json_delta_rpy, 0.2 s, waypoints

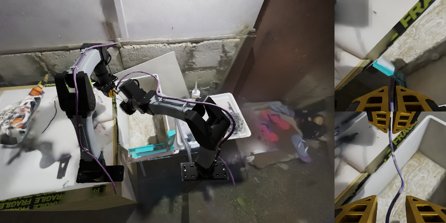R 293 120 128, 44 50 -74, 75 -67 -1, 25. L 366 205 105, -23 -11 -97, 76 -65 -10, 4. Camera -159 -44 855, 49 -3 -87, -4 -100 1

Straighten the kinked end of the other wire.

{"right": {"position": {"x": -12.8, "y": -14.6, "z": -15.9}, "rotation": {"roll": -4.4, "pitch": 3.9, "yaw": -0.5}, "grip": 0.28}, "left": {"position": {"x": 3.0, "y": -1.6, "z": 2.1}, "rotation": {"roll": -0.4, "pitch": -0.4, "yaw": -0.1}, "grip": 0.00}}
